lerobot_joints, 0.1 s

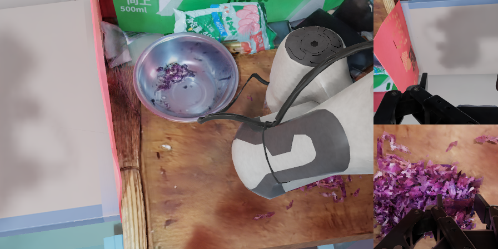R joints 1 17 6 -141 -7 158 5, 475 -177 39, 0 0 -100, -13 99 0, 46. L joints 1 -63 8 -160 2 125 5, 349 294 403, 46 -2 -89, 2 100 -2, 87. Camera 71 18 969, 47 -5 -88, -10 -99 0
{"right_j1.pos": 1.4, "right_j2.pos": 16.6, "right_j3.pos": 6.3, "right_j4.pos": -140.9, "right_j5.pos": -7.1, "right_j6.pos": 157.9, "right_j7.pos": 5.1, "right_grip.pos": 52, "left_j1.pos": 1.1, "left_j2.pos": -62.7, "left_j3.pos": 7.7, "left_j4.pos": -159.9, "left_j5.pos": 2.0, "left_j6.pos": 125.2, "left_j7.pos": 5.4, "left_grip.pos": 100}

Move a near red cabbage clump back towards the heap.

{"right_j1.pos": 1.4, "right_j2.pos": 16.6, "right_j3.pos": 6.3, "right_j4.pos": -140.9, "right_j5.pos": -7.1, "right_j6.pos": 157.9, "right_j7.pos": 5.1, "right_grip.pos": 64, "left_j1.pos": 1.1, "left_j2.pos": -62.7, "left_j3.pos": 7.7, "left_j4.pos": -159.9, "left_j5.pos": 2.0, "left_j6.pos": 125.2, "left_j7.pos": 5.4, "left_grip.pos": 100}
